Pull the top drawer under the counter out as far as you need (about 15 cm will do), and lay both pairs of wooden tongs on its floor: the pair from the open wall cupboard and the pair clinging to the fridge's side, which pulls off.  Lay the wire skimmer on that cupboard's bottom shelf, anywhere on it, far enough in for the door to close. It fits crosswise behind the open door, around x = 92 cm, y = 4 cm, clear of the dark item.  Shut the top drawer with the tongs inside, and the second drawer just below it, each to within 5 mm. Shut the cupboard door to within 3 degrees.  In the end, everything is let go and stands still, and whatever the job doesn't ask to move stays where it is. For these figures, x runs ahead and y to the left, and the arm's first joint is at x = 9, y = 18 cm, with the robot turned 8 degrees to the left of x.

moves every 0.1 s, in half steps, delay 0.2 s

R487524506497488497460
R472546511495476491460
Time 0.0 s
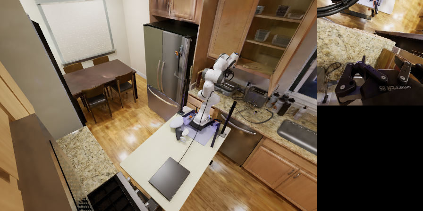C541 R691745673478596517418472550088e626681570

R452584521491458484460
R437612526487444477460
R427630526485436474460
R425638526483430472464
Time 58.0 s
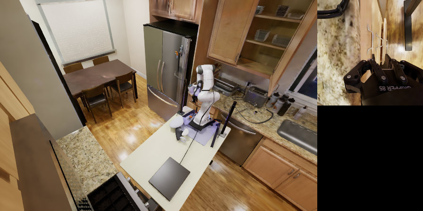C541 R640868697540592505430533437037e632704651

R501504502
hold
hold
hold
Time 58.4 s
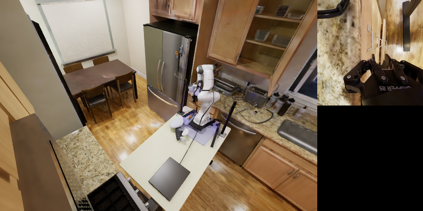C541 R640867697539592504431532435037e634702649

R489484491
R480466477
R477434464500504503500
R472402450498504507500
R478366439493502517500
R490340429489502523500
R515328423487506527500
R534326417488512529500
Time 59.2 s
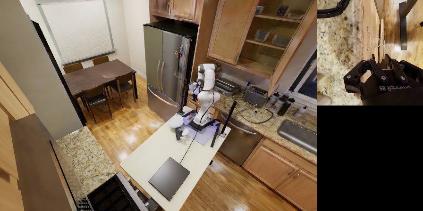C541 R638855695533594500428525436037e636694639

R564334412493524528500
R585346409495534528500
R609370409500544524500
R625390412503552519500
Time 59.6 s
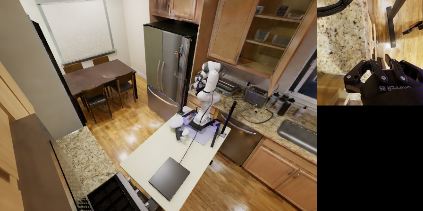C541 R649832689518598491418510444037e640682616

R638424411505558512500
R642448416505560509500
R641476418504560505500
R641494424503560500500
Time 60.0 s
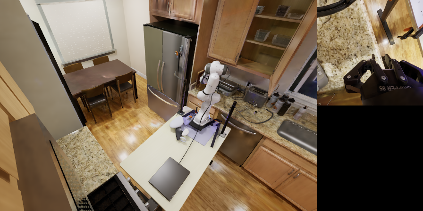C541 R672818681510599489406506466037e641678600

R642506431502560496500
R649510439502560493500
R654516448501562492500
R659520454501562489500
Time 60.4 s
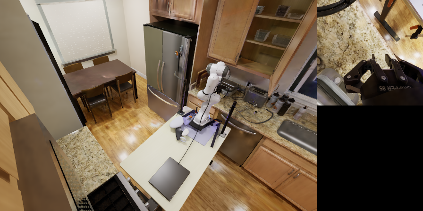C541 R698816669507599489400507496037e644678596

R661524459501562489500
R664526462501562489500
R667526465501562489500
R668526467501562489500
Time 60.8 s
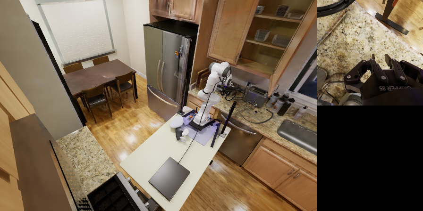C541 R724816658508599487404511526037e652680601

R668526470502564490500
R669528474504564489500
R670528476502564490500
R670528476502564490500
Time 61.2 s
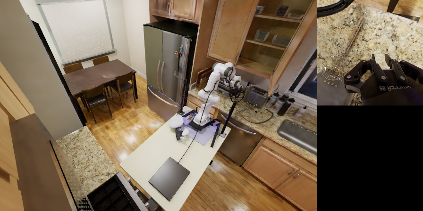C541 R756818647510598484419518556037e664685611

R664528478502562493500
R659528480502562493500
R628526491502552496500
R602522501502542496500
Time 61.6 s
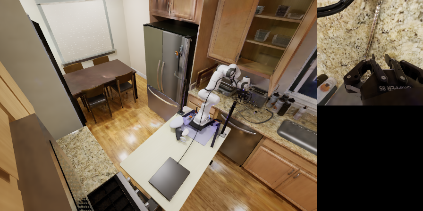C541 R782820639511598481440521577037e677694618

R557518516502528499500
R524514527503520500500
R499510533504514502500
R488506532504510502500
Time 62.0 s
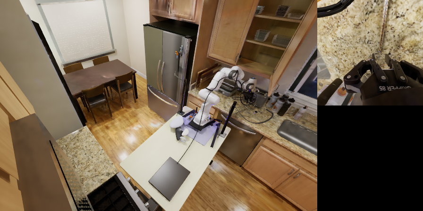C541 R796822635511597479452524585037e686702622

R484504530504510502500
R483502529505508503500
R483502526504506502500
R487502519
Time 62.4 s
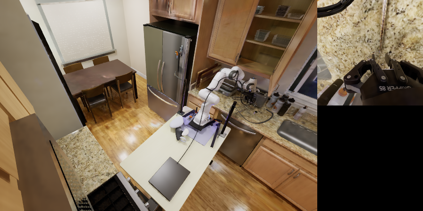C541 R797822636510597479454523586037e687703623

R492502509
R494502502
hold
R499500496
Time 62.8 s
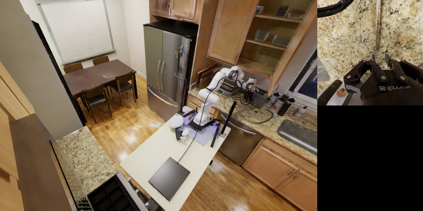C541 R795822639510598480456522587037e687703624

R499500496
R499500496
R499500496
R499500496
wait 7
R492518494500500500494
R484536485500500500494
R472562474
R468582467
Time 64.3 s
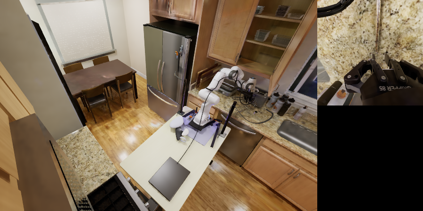C541 R794824638509598480456522587031e687703624

R474586470
R483584475
R495572486
R505562493
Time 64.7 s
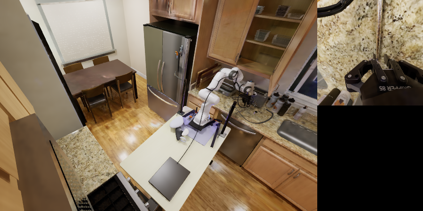C541 R789834633508598480457522587031e687704624

R509554498
R511550501
R513538502
R512526505
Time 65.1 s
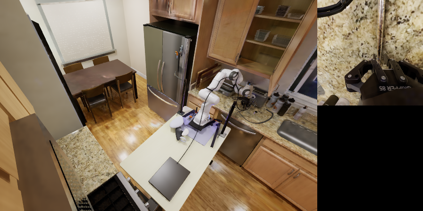C541 R788842630508597479457522588031e690707625

R512516508
R514510509
R514508509
R511508506
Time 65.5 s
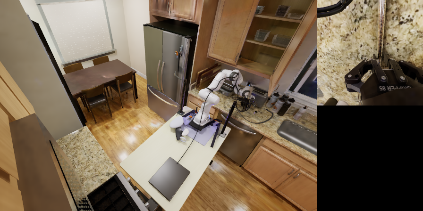C541 R788845630509597480457522588031e691709626

R510508502
R507506502
R504504502
hold
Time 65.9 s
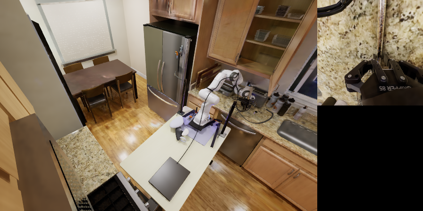C541 R789846631509598480456522587031e692709626

hold
hold
hold
R497502500500502500468
R497502500500502500468
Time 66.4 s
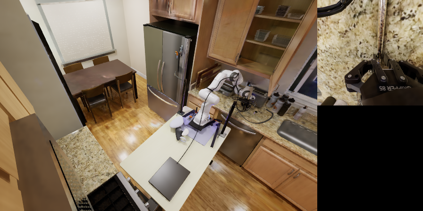C541 R790846631509598480456522587031e692710626

R497502500500502500472
R499500498500502500481
R499500498500502500486
R499500498500502500486
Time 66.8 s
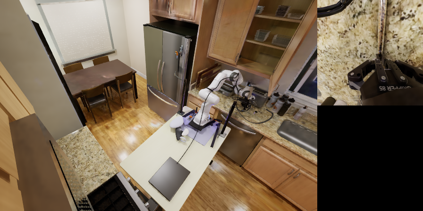C541 R790846631509598481456522587013e692710626

R499500498500502500486
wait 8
R488474492
R477450489
R461412483498496501490
R446374481499492498490
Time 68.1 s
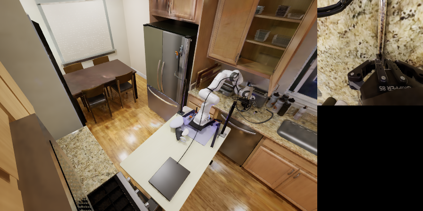C541 R790846631509598481457521588013e691708625

R431334491496478498490
R419310502496466495490
R410298513496454495490
R405296517496446495490
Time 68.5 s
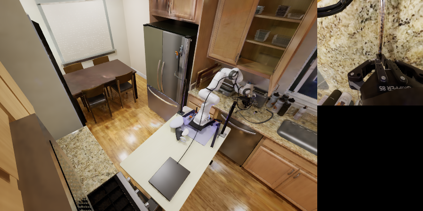C541 R788832629512597480454524586013e685701622

R403298516496442495490
R403302514496440495490
R406306511496438495490
R409308511495438494490
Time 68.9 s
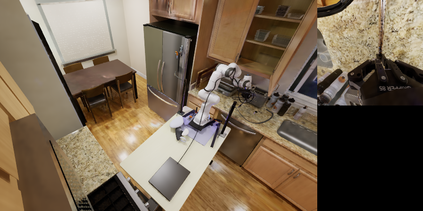C541 R780804633522596481437529572013e667686609

R411310514493436492490
R413312516493436492490
R415314516493436492490
R420316515492436491490
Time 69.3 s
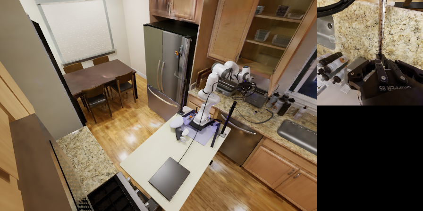C541 R771776636530594486421533552013e651679592

R424318514491436489490
R428316515491438489490
R443318523491440487490
R458320531491440487490
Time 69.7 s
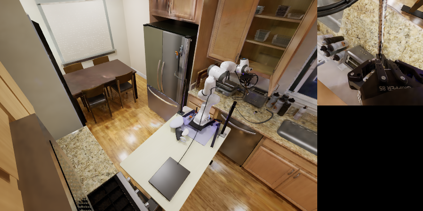C541 R761749640537593494411537527013e638679577

R487338549491446487490
R512356562491454489490
R546388582492464491490
R573412595492472494490
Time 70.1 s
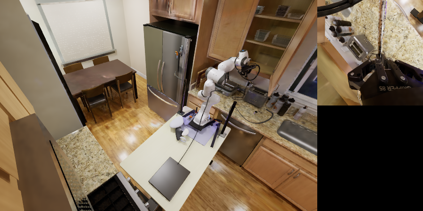C541 R756721647546589504411546500013e634680571

R598438606493480495490
R613452611493484495490
R619462614493484495490
R620464613495480494490
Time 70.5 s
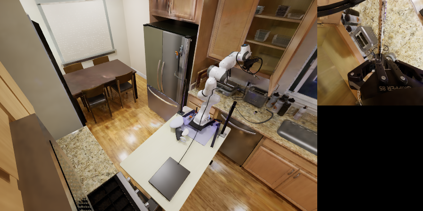C541 R765711660547588508413548491013e642679581

R615468609495476494490
R611470605495472494490
R604474600495468494490
R600476599495466494490
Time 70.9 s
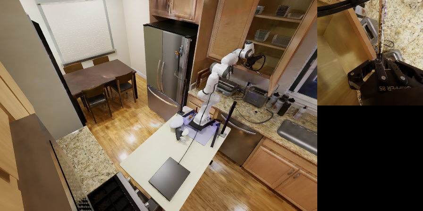C541 R778710673546588512413548484013e652679597

R597482593493464492490
R596486588492464494490
R582500572493468495490
R570510561493472495490
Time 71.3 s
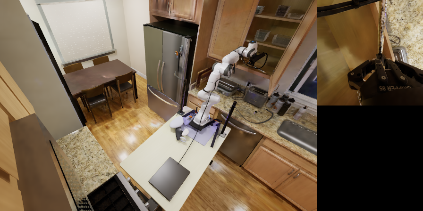C541 R792710689544587520418548470013e664686614

R551520543493476495490
R534522529495480494490
R523520520496482495490
R517516517499484496490
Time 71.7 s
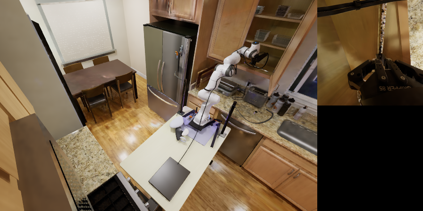C541 R800715696542588523421548462013e673693622

R513502512500488494490
R511492506500490494490
R508492503500492494490
R507492505500494494490
